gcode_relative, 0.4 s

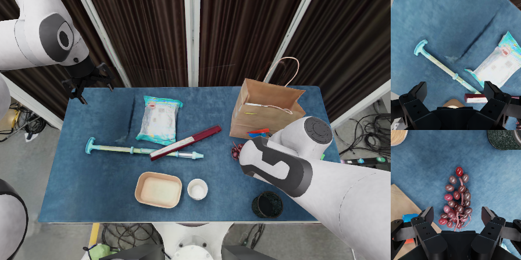R 410 -245 108, 10 13 -99, -71 70 2, 74. L 573 315 258, -19 -7 -98, 60 -80 -5, 85. Camera 175 -19 872, 41 1 -91, 2 -100 -1

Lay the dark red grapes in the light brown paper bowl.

T1 G91 G1 X-0.1 Y0.3 Z-9.6 A-1.7 B0.5 C-1.0 S74.0
